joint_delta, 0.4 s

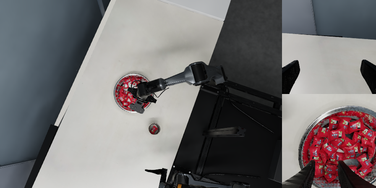R joints 35 120 -94 2 65 -54, 353 -44 104, 5 2 -100, 100 -7 5, 37. L joints 17 24 -45 -3 46 3, 190 335 339, 92 12 -37, 13 -99 -1, 100. Camera 282 164 1463, 6 -16 -98, -93 -35 0

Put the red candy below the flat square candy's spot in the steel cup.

R422591442506504417492
